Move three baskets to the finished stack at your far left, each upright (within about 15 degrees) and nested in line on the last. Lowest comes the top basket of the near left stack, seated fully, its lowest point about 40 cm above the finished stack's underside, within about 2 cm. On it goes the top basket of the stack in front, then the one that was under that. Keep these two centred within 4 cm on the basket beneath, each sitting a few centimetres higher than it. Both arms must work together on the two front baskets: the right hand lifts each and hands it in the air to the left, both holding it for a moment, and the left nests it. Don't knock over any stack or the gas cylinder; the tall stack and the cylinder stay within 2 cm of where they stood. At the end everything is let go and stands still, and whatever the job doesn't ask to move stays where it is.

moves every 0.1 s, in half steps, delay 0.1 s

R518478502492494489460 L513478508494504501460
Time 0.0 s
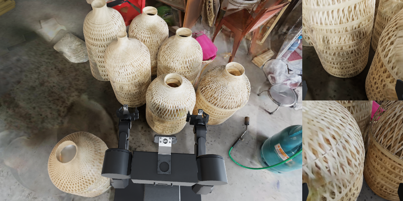C560 R578786396505537593600500495099e584795279 L461784402505537593600498496099e445795287

R539454505485488478460 L526460513490508503460
R558416514492484471471 L538428525496510503471
R559406518494484473491 L540422525496510503491
R556418513490486473500 L537430521496510503500
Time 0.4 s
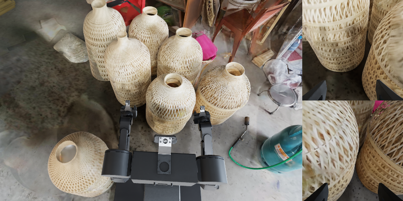C560 R584780396502549587599485506055e596791284 L466778404508546588600499491055e446795295

R554422511490486471500 L539432521496510503500
R554420513490484471500 L541434521494510501500
R554422513490484473500 L543434522494510501500
R558424514490486471500 L545436522494510501500
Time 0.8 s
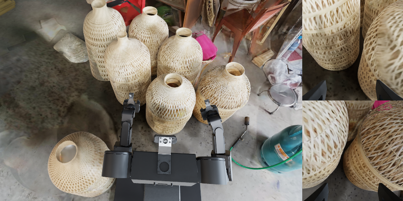C560 R593768397501559581592468522055e614780294 L472767408512553584599500485055e447793310

R557432517486486472500 L547440522492512501500
R560440524484486474500e592398542 L550446524492512501500
R560444528484488474500e590386538 L550452528492510501500
R569454533482490470500 L554464529490510501500e512464573
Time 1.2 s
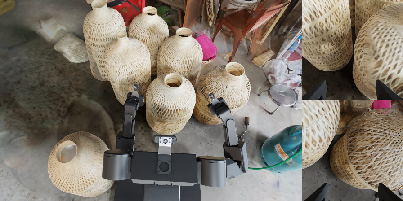C560 R601756399502565576583457535055e629767302 L479756411517558580598501479055e451789324

R562460542485488476500 L559470531490510501500e463444584
R559470553485490480500e542404543 L559476531488510504500
R564478554483492480500e536402542 L543484533490508513500
R568480556485494478500 L541488537492506515500
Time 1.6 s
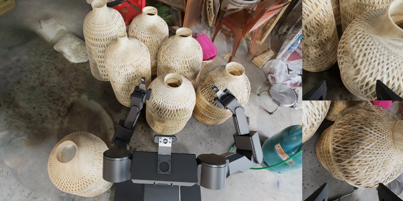C560 R612748407509573567566445551055e640746311 L492748417524564574596497472055e444776343

R559484563488496485500 L559494533491506507500
R553492564486494486500e499438555 L563500530489508508500
R547492568486494488500e494436559 L561500532489508506500e525448551
R551490566486496484500 L559496535491506505500
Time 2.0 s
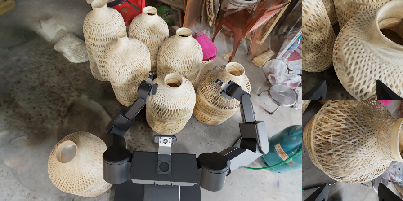C560 R623745418515578561553442561055e642732321 L503746423523569569595500467055e440761357

R549492566488496487500 L561498532490504503500
R518498546494496497500 L541504519492504501500
R517500538492498499500 L535504518492504501500e508458529
R523498537491494493500 L531502518492502503500e502450530
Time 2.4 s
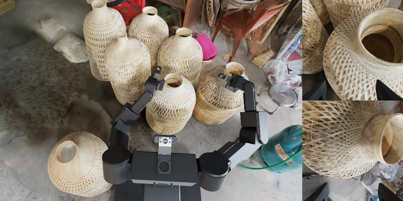C560 R631744427521580556545441567055e639724330 L514744428526573564593498463055e447754364

R520490546495498495500 L522494525497500508500
R506492533498498498500 L515496518
R505500524496498499500 L522508511e504470516
R507498523496498499500 L523506509496502501500e500462518
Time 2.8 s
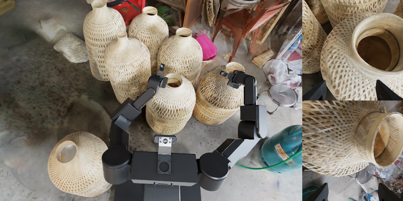C560 R636743433524581554539442571055e637719336 L518744431525575561593499463055e448747368

R501492524498498500500 L510496513499502508500
R499492522498498498500 L500498516
R501498520 L504506512
R499496520498498500500 L509506509e494466513
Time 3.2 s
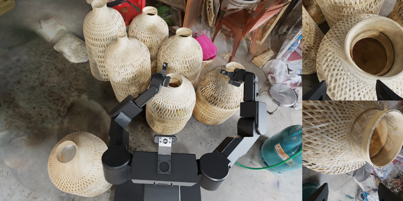C560 R638743436525582552537442573055e635715339 L521743433524576561593500462055e449742371

R501494520498498498500 L519500506496502501500e494456517
R498494518 L504492512501500506500
R492496513 L490498513
R491498509 L491510505
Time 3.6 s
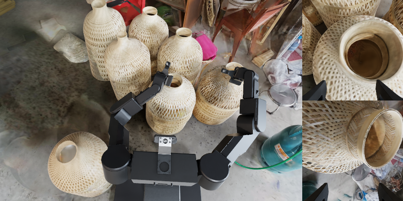C560 R640743438526582551535443574055e634713341 L524742433526576559592500460055e450736373

R489496510 L492510503
R489496510 L494510503
R489494510 L494510503
R493496505 L494506503e492494501
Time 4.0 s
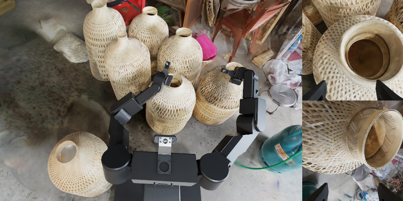C560 R639743438526582551535443574055e633712341 L524742434525577559592500461055e450736373

R496498503 L494504501e492492501
L494504501
L500496500
L504496499
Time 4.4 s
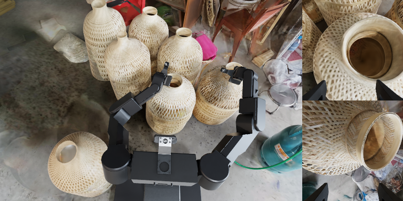C560 R639742439526582551535443574055e633712342 L523744434525577558592499461055e449736373

L504496499
L504496499
L502496500
hold
hold
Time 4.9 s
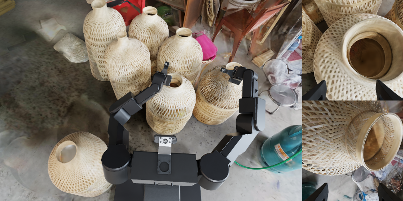C560 R638742439525582551535443574055e633712342 L523743434525577559592500462055e449736373

hold
L507520519
L511542539
L511564549
L513570549
L512572545494498501500e527504503
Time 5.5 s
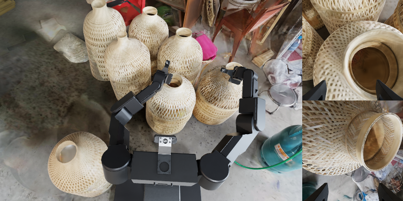C560 R638742439525582551535443574055e633712342 L525748442526575561592501460055e451736373

L507572537492498501500e524504501
L501556526495498505500
L507544521
L512538517
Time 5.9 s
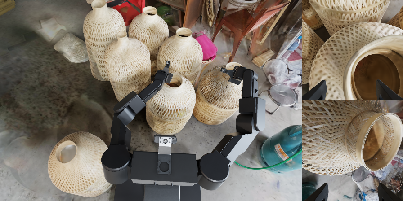C560 R638742439525582551535443574055e633712342 L527757450525575561592501461055e455736374

L508538515
L506534511
L503528510
L507526505
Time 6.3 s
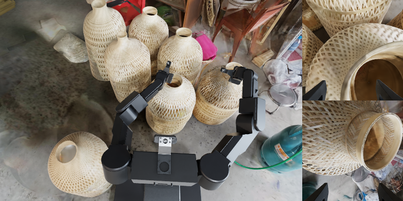C560 R638742439525582551535443574055e633712342 L528761453525575561592501461055e458736374

L506520501
L506520501
L506520503
L507524505
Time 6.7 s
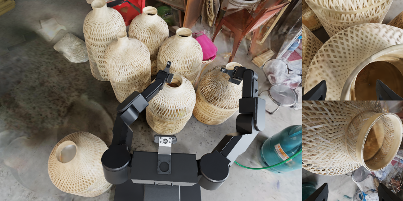C560 R638742439525582551535443574055e633712342 L529764455525576561592501461055e460736374

L506520501
L504516497
L504512497
L504510497
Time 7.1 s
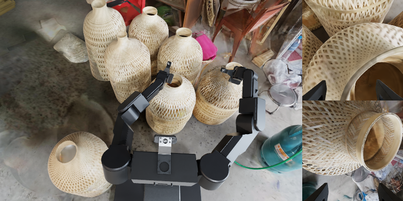C560 R638742439525582551535443574055e633712342 L529765455524576560592501461055e461736374

L505512495
L505506495
L502504498
L500504498
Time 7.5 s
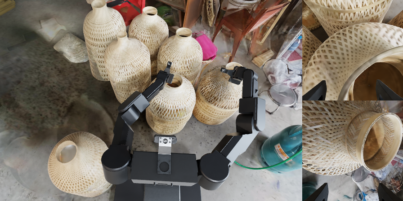C560 R638742439525582551535443574055e633712342 L530766455525576560592501461055e461736374

L500504500
L498506500
L500504498
hold
hold
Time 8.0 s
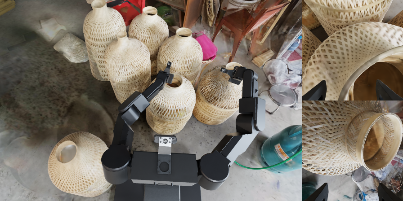C560 R638742439525582551535443574055e633712342 L530766455525576560592501461055e461736374

hold
hold
L500498500500500500460
L500500500500500500460
L500500500500500500460
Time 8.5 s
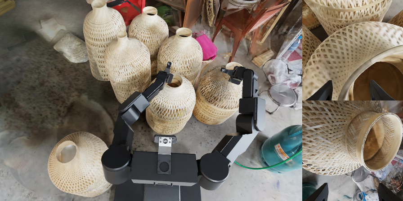C560 R638742439525582551535443574055e633712342 L530766455525576560592500461031e461736374

L500500500500500500479
L500500500500500500486
L500500500500500500486
L500500500500500500486
L498470500498500500490
L498440500496500503490
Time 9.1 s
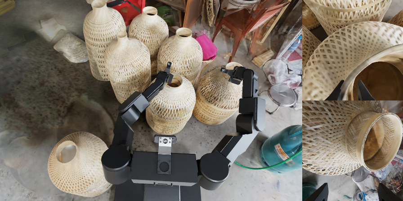C560 R638742439525582551535443574055e633712342 L530766455525577559592500461015e461736374

L498420500497500504490
L499396508503500504488
L503386508504502501488
L503388506504502501489
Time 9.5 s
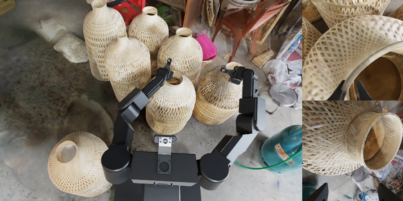C560 R638742439525582551535443574055e633712342 L528757454522582554592501462012e462730376

L492380499
L485368492504500499490
L474358487506500499490
L458358487508500499490
